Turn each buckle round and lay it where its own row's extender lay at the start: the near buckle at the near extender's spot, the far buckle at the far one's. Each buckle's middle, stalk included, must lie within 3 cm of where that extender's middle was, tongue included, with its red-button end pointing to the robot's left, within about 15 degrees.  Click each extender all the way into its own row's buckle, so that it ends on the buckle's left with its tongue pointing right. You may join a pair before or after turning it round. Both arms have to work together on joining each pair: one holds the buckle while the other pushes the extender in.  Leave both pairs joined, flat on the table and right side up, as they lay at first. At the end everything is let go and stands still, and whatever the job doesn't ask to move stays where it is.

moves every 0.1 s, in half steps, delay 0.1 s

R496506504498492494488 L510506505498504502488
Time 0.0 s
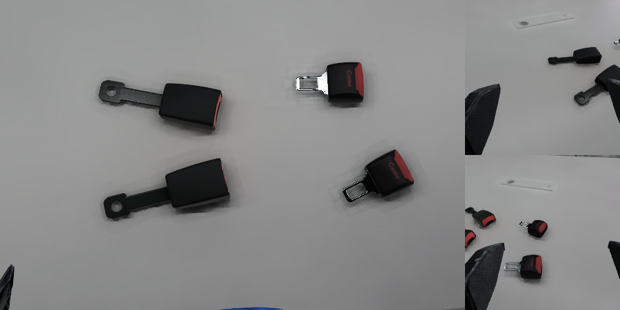C579 R569691278455526586589504545082e560699212 L432694264533529590594498466082e451703202

R492512505497486490488 L519512509496510504488
R489518507495480486494 L527514512496514506494
R492516505497484488500e521478485 L523512510498512506500e496484478
R491516507497482488500e525474482 L523512510497512508500e492480473
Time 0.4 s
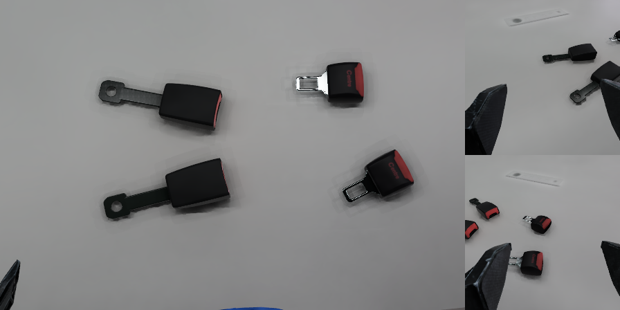C579 R568693279450531581585500552071e562698212 L435696266536532588593498462071e451703201

R485512507499480488500 L529510512498516506500
R485512511499478488500 L531510516498516506500
R489512507499484490500 L525510512498512506500
R494514506497484488500e525474494 L523512512497512508500e489484487
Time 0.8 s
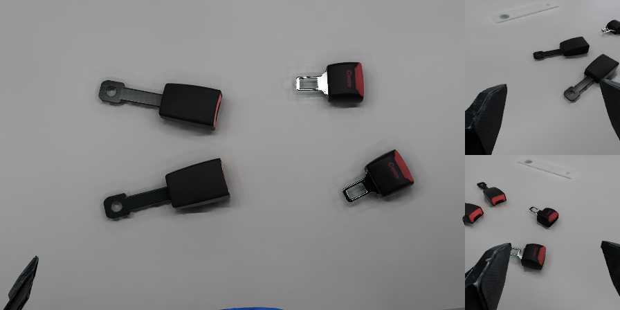C579 R566696280444536575579496561071e566694211 L440699268542535584589500455071e450700199

R492516505497482486500e529470492 L525512512497514508500e485482487
R487514507497478486500 L531512512498516506500
R489510509501484490500 L525508512498512502500
R491512507499484490500 L523510510498512504500
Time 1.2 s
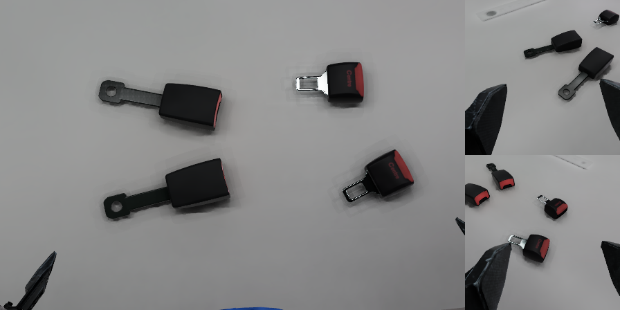C579 R564699281439543567571491570071e570690211 L444701270547538579586502448071e448699197

R493514508497482486500e524476506 L525512512495514508500
R491514507497480484500e530470508 L527514512495514508500e484490503
R492510505499484490500 L521512510497512508500e484488501
R491510507501484492500 L523510510498512506500
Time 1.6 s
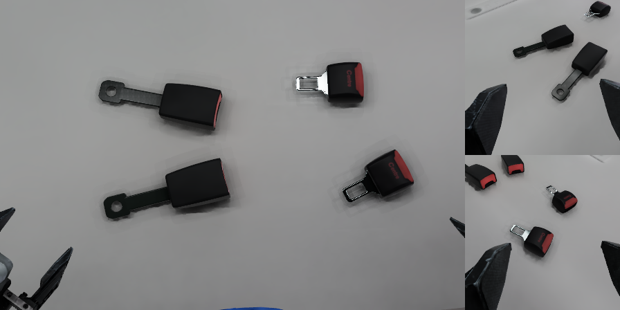C579 R563703282436551558561488578071e574687213 L448704272552543574581503442071e446698198

R493510508499482488500 L525510512498514504500
R493514510497480484500e523476518 L527514512496514506500
R496512506497484488500e521472512 L521512510498510506500
R493512508499484490500 L521514510496510506500
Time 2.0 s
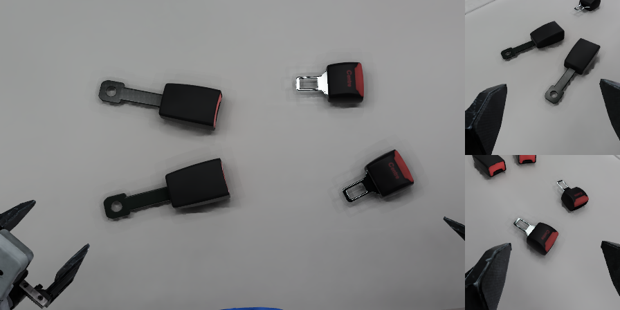C579 R561705283434557549551485585071e577685216 L453706273556546569576503436071e444697200

R491510509499484490500 L523512512497512508500
R491512511499482486500 L527514514495514508500
R495510508499484488500 L521512510496512506500
R495512508499484488500e517476519 L523512510496512506500
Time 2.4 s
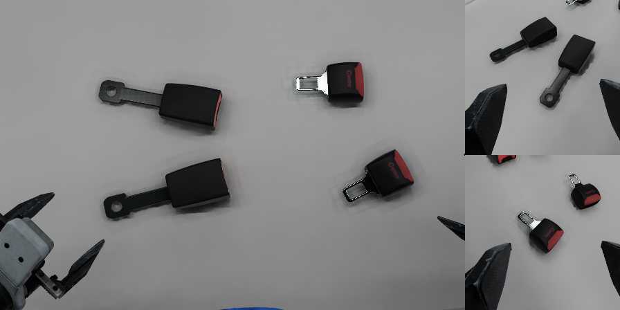C579 R559708284433562541540484590071e580682219 L457709275560549564571504430071e442697202

R497512508499484486500e519472521 L523514510498512506500
R493512510499482486500 L525516512495514508500
R491506509501486492500 L519512509498512506500
R495508512499484488500 L519512511496510506500
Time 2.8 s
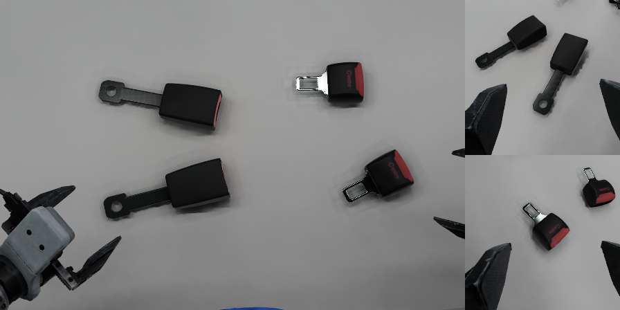C579 R558711284434568532529484594071e582679223 L461711277563552557565504424071e439698206

R495512510497482486500 L521514512496510506500
R495512512497480484500e510478533 L525516514495514508500
R497510508499484488500e510476525 L519514509498510506500
R497510510499486488500 L519514509498510506500
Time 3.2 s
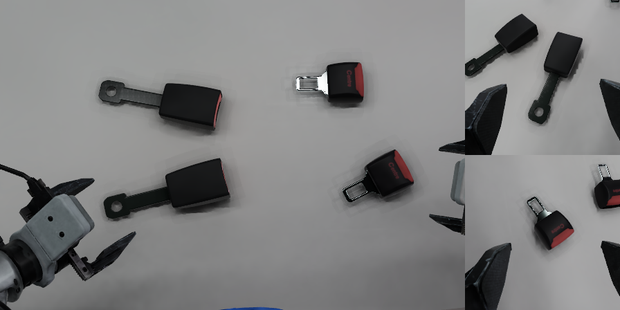C579 R557714285437575522516485597071e583677228 L466713279566556551559504419071e437698210

R491508513501484492500 L521512512498512506500
R493510516499482488500 L525514514495514508500
R497510510499484488500 L519512511496510506500
R499510508499484486500 L519514509496510506500
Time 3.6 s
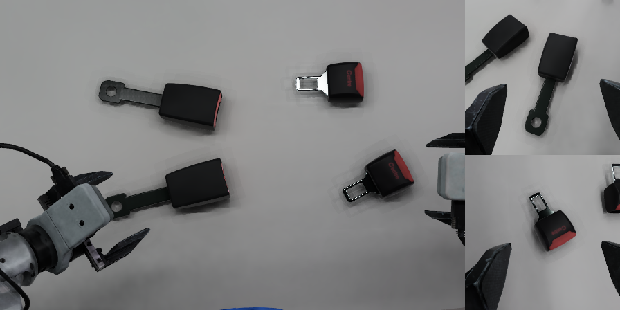C579 R555717287440578515505485599071e583676234 L470716281568559545553504415071e436698215

R497510510499482484500e502482530 L521514512498512506500
R497512514499480484500e499482536 L523514514497514508500
R497510512499486488500 L519512511497510508500
R495512512499486490500 L519512511497510508500
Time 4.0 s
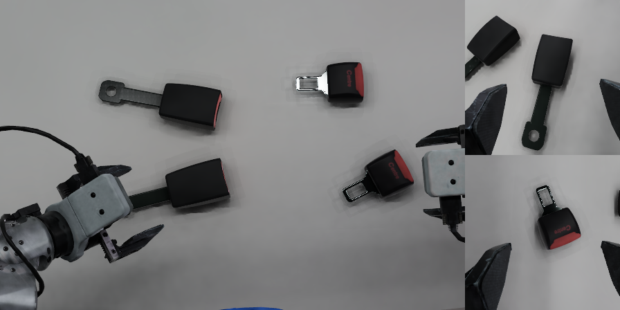C579 R554720288446584506492488599071e583674239 L474718282569562538546503411071e435698220

R497510512499484486500 L519512513498510506500
R497510514499482486500 L519512515498512506500
R497510512499484488500 L517512513498510506500
R497508512499486488500e496486528 L517510511498510506500
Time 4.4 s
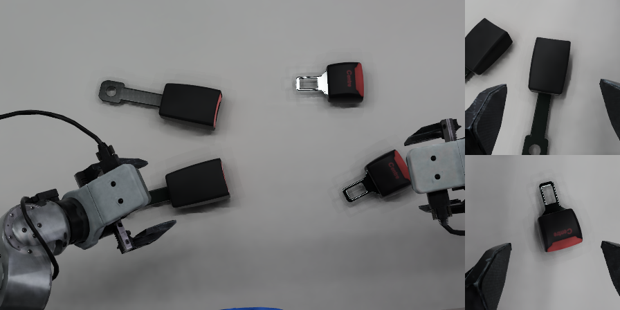C579 R552722289451587499481491598071e582675244 L478721284570564532540502408071e435699225

R499506512501488490500e496482526 L515508511498510506500
R499504510499490492500 L515506511498508506500
R493504512500490496500 L513506511500508504500
R495500514500490494500 L513504511500506504500
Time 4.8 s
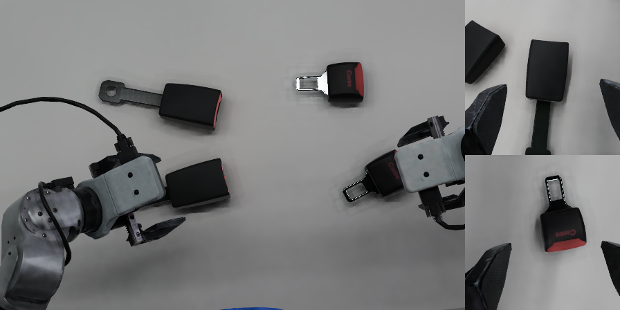C579 R552725289457590493472495596071e581674248 L481723285569567526534500406071e436699230

R499500512503492492500 L511502511502506502500
R499498514502494494500e497486516 L509498511
R499496514502494494500e497482516 L507498511502504502500
R497496514502496496500 L509496513504506502500
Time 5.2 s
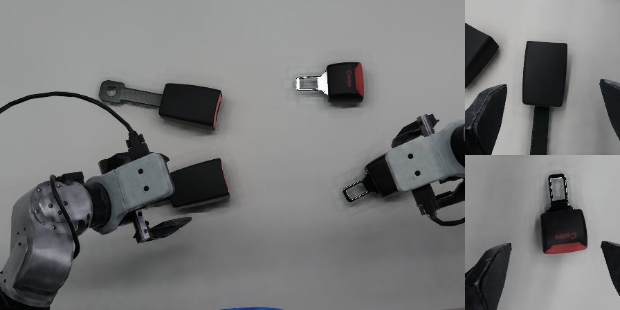C579 R551726290462592489466498594071e580674250 L483725286569569522531499405071e436699232

R495496510502496498500 L509496513502506502500
R497494514504496498500 L509498511
R497494516504494496500 L509496513504504502500
R497496518504494496500 L507496513504504502500
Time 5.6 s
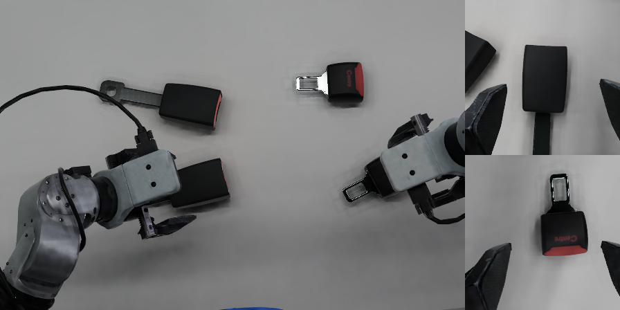C579 R551727290465593487463499593071e579673252 L485726286569570519528498404071e437699235

R497496516504494496500e495486518 L507496515504504502500
R499496516504496496500e495484518 L509496513502506502500
R497494514502496498500 L509494513504506502500
R495496512502496498500 L509496513504504502500
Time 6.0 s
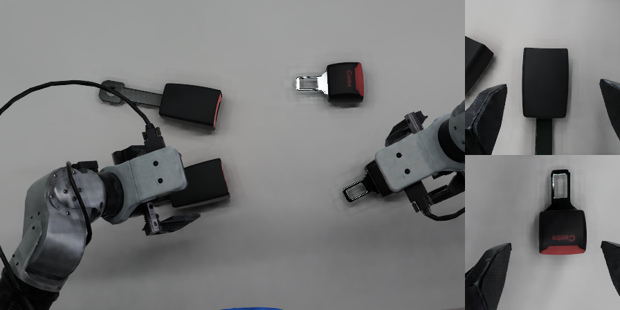C579 R551728290469594485459501591071e578672255 L486727287568571517526498403071e438699237

R493494516502494498500 L509496513504504500500
R497494516 L507494513
R499492516 L503492510
R501490514e500486506 L501488510
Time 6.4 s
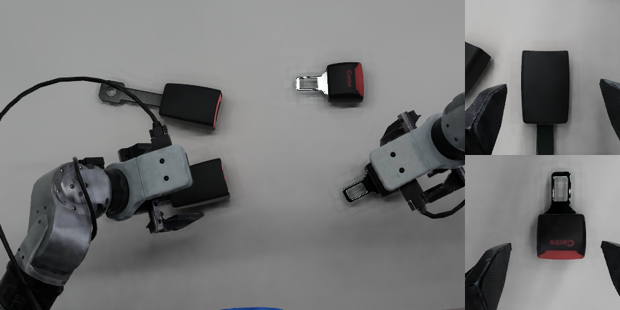C579 R550729290470594482456503590071e577673256 L487728287568571515524497403071e438699238

R499488514506500500500e500486506 L501488510
R497488514506502502500 L501488510
R495488514506502504500 L501488510
R495488514506502502500 L501490508
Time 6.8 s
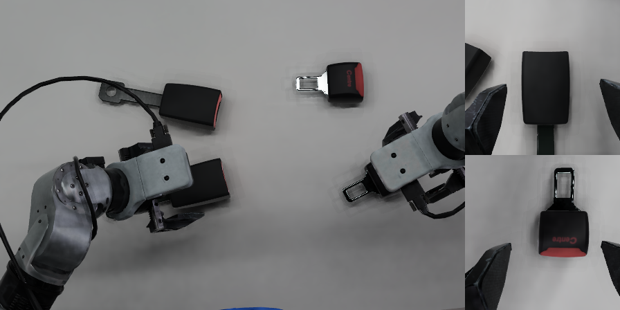C579 R550729291472594482455503589071e577672257 L487728288568571515524498403071e438699238

R497490510 L500492506
R500494506 L500494504
R500498504 L500496502
hold
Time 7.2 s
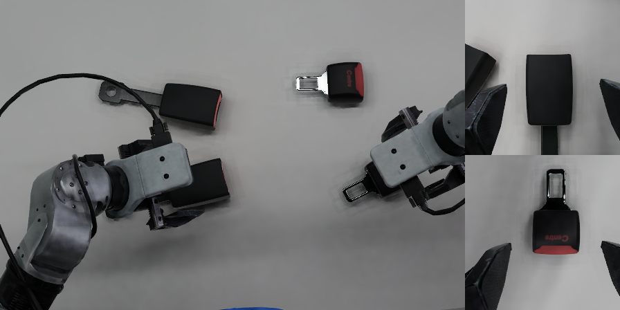C579 R550728292471594485456501590071e577671257 L487727288569571516524499403071e438699238

hold
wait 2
R500512500 L500512500
R498524500 L500524500
R498530500498500500500 L500534500
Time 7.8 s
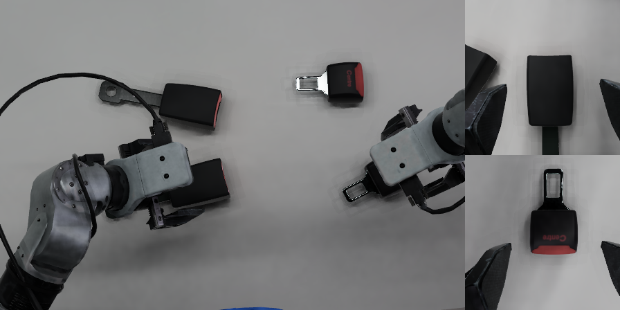C579 R550729292470594485457500590071e577672257 L487727289569571517523500403071e438699238

R502532498 L500536498
R504530496 L500534498
R502528496500498500500 L500530496
R502526496 L500528496496500502500
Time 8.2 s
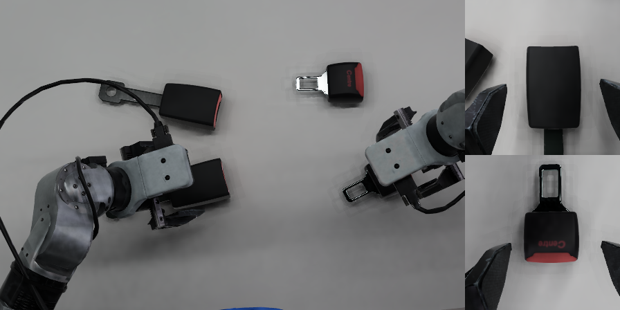C579 R549733293469594485457500590071e576674258 L487732289569571517524500403071e439700237

R502524496 L500526496
R502520496 L500520494
R502518494 L500516496
R502518494 L502518494
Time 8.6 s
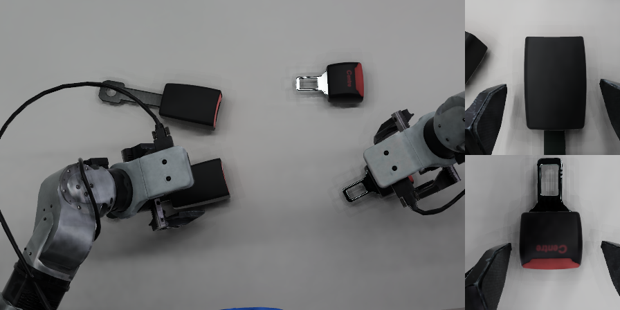C579 R549736293469594485457500590071e575676258 L487735289568571516524499403071e440701237

R502518494 L502520496
R502514494498498498463 L502514494498500500463
R502510494498498498463 L500510494498500500463
R500506494498498498478 L502506494500502500477
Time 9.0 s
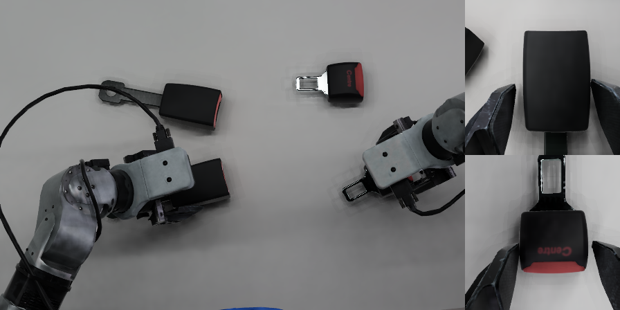C579 R549738293469594485457500590053e574677259 L487737289568571516524499403053e441701237

R500506494498498498484 L500506496500500500485
R500506494498498498484 L500506496498500500485
R500506494498498498484 L500506496498500500485
R500494494 L500494496
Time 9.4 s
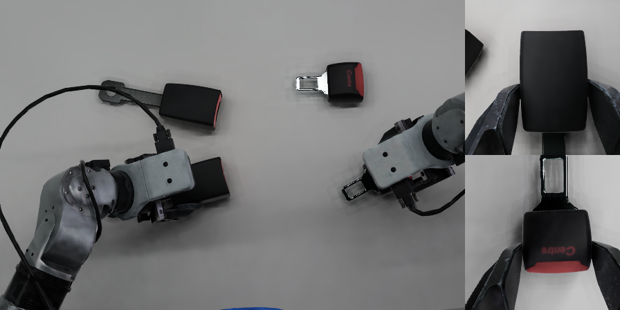C579 R549738293469594485457500590051e574677259 L487737289568571516524500403049e441701237

R500482494 L500482496
R498470496 L500470496
R500470500 L502468500
R496480504 L504474504
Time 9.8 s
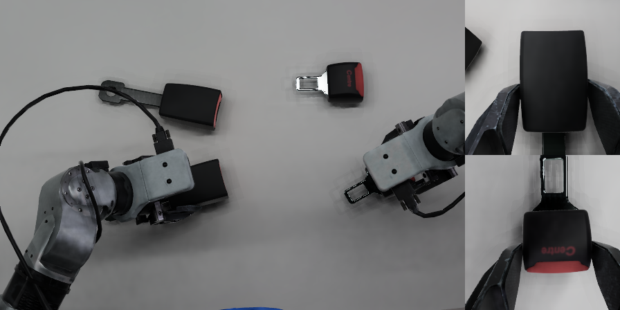C579 R550736292471594484456502590051e575676258 L487735288567572516525498403049e440701237

R496488506 L504484504
R498492506 L502488504
R498490506 L502488504
R498490506 L502490504
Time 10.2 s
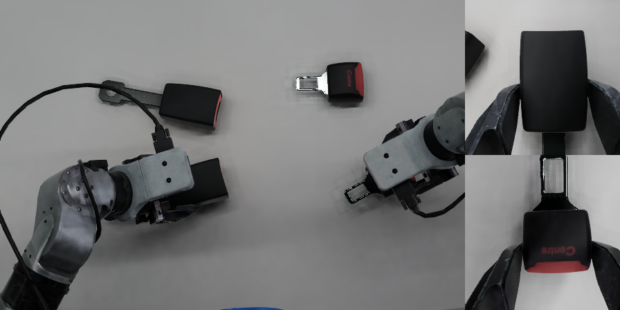C579 R549735292471594484456502590051e575675258 L487734288567572516525498403049e440701237

R498492506 L504490504
R500494506 L502492504
R500496504 L502492502
R500496502 L502496502
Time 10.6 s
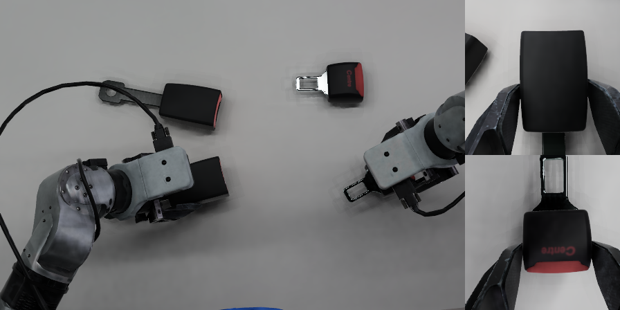C579 R549734292470594484456501590051e576675258 L487733288568572516524499403049e440700237

hold
hold
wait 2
R492502499500508500490 L512502501500504500490
R482504501500516502490 L524504500500508500490
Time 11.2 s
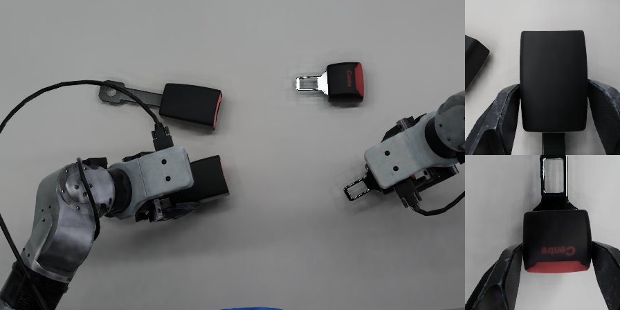C579 R549734293470594485457501590051e576675258 L487733289568571516524499403049e440700238

R482506499500518502490 L526506500500508500490
R482506499500520500490 L526508498500508502490
R480506499500522500490 L526508500500508502490
R482506501500520500490 L526506500500508502490
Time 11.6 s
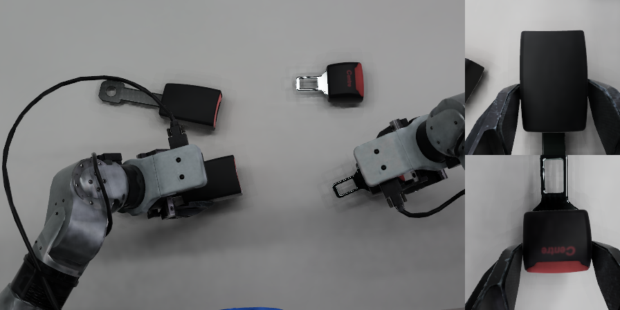C579 R546735292468594488466501594051e576675257 L492733289569571513519500402049e442701240

R482506501500518500490 L522508500498508502490
R484506499500518500490 L522508498498508502490
R482508497500516500490 L522508498500506502490
R484506497500514500490 L520506497500506502490
